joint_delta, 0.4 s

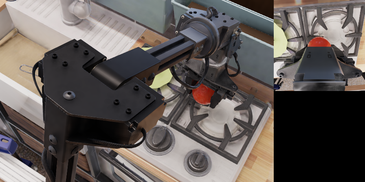R joints -7 17 9 -1 64 -3, 335 -44 66, -4 -1 -100, -9 -100 1, 42. Camera -11 -128 600, 45 29 -84, 54 -84 0

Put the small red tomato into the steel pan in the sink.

R608458556508472599458
